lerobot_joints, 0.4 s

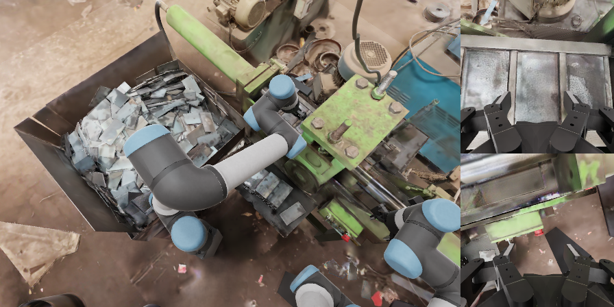R joints -197 -119 122 -94 -93 20, 314 -272 285, 1 -5 -100, -60 -80 4, 63. L joints -204 -79 105 -140 -93 -8, 621 158 245, 35 -22 -91, -32 -94 10, 68. Camera 22 142 1153, 32 17 -93, 46 -89 -1
{"right_j1.pos": -196.7, "right_j2.pos": -119.2, "right_j3.pos": 122.0, "right_j4.pos": -94.3, "right_j5.pos": -92.7, "right_j6.pos": 20.3, "right_grip.pos": 74, "left_j1.pos": -204.0, "left_j2.pos": -79.2, "left_j3.pos": 104.6, "left_j4.pos": -139.8, "left_j5.pos": -93.0, "left_j6.pos": -7.7, "left_grip.pos": 80}

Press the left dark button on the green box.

{"right_j1.pos": -171.3, "right_j2.pos": -119.5, "right_j3.pos": 140.7, "right_j4.pos": -119.0, "right_j5.pos": -104.5, "right_j6.pos": 31.5, "right_grip.pos": 11, "left_j1.pos": -203.1, "left_j2.pos": -83.3, "left_j3.pos": 105.1, "left_j4.pos": -136.6, "left_j5.pos": -93.6, "left_j6.pos": -6.8, "left_grip.pos": 79}
